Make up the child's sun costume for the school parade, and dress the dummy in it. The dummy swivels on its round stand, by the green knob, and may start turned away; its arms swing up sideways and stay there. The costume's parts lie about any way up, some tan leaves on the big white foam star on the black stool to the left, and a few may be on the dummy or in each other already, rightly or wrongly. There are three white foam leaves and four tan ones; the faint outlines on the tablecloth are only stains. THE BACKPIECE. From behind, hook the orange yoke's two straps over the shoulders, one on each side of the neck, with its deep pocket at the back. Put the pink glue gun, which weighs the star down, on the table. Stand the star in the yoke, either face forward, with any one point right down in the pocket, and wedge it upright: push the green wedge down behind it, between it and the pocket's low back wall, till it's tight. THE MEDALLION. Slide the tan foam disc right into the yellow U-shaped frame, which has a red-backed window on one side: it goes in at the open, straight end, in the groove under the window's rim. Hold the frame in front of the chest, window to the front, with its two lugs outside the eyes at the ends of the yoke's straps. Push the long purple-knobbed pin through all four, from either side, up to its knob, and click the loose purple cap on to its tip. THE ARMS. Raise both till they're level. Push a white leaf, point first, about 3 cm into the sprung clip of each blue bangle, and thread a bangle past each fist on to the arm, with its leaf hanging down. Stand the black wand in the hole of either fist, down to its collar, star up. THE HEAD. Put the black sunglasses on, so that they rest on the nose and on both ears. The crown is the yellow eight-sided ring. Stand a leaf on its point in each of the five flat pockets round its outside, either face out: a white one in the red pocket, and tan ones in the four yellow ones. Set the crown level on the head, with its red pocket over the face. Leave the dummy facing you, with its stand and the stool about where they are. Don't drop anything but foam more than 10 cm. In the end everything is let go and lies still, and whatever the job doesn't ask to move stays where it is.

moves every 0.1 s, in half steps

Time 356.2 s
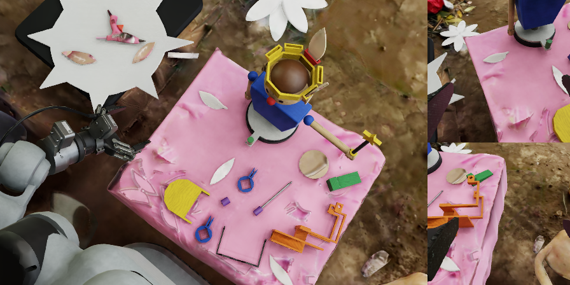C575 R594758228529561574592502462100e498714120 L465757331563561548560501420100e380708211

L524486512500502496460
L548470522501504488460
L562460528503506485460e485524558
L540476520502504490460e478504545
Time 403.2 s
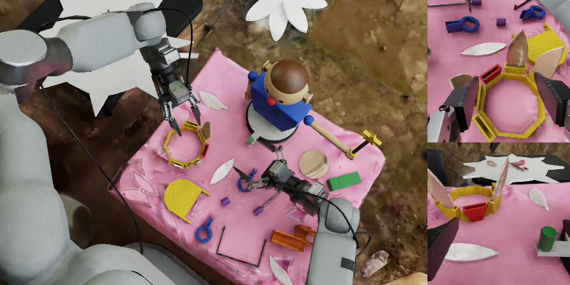C575 R526799324425526561563499578100e560743201 L492789335533569436418487444055e415686332

L525476575520480503500
L518494569516482505500
L516510566516482505500
L516530566516482505500
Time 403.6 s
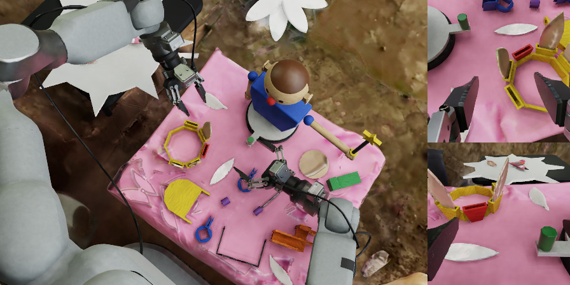C575 R526799324425526561563499578100e560743201 L497787351539578452428493431055e414683332

L516540561514484506500
L509528538509490504500
L502538530506490503500
L505556536506490503500
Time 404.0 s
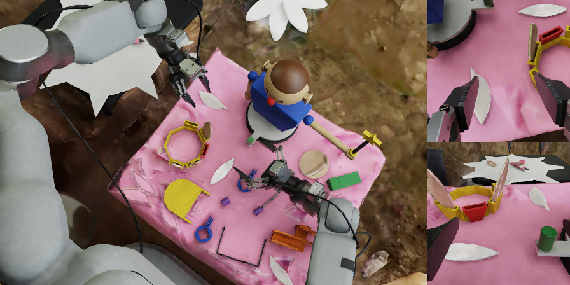C575 R526799324425526561563499578100e560743201 L500794360541582461434497425055e418685333

L505564536507490505500
L502546526506492503500
L499538523506492503500
L499538521505494504500
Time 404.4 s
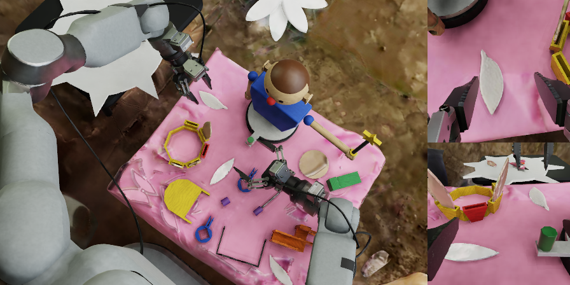C575 R526799324425526561563499578100e560743201 L501803365541585467439499421055e423689333

L501536515504496503500
L500530513
L498524513504496503500
L498520510
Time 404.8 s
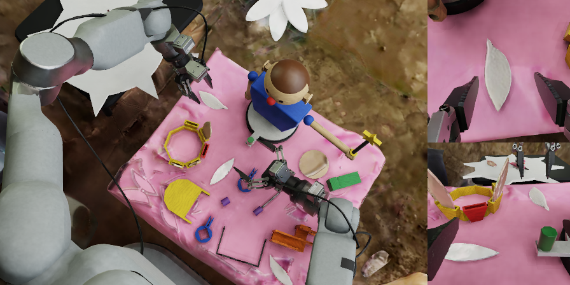C575 R526799324425526561563499578100e560743201 L502808368541586469440500420055e426692333

L499516507
L499516507501498502500
L499514507
L498514505503498501500
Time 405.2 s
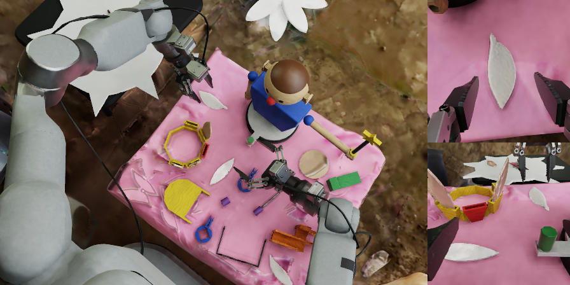C575 R526799324425526561563499578100e560743201 L502810369541586471441501419055e428693333

L500514504
L498510501
L498506501
hold
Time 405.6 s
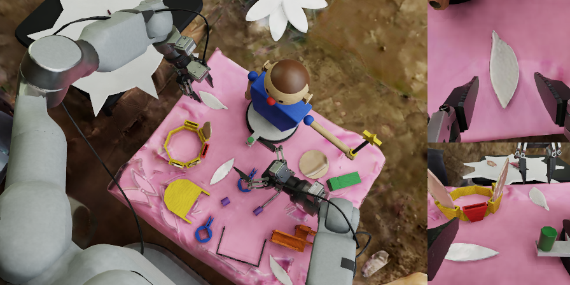C575 R526799324425526561563499578100e560743201 L502811370541587472442501419055e428694333

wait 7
L504504498
L505508497500498500500
L507510496
L504506498
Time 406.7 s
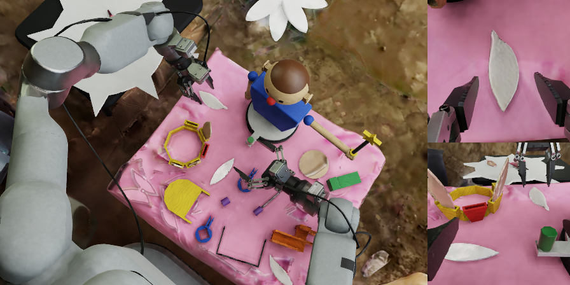C575 R526799324425526561563499578100e560743201 L502813369541587472442501418055e429695333

L505506497
L504508500
L505512497
L504508500
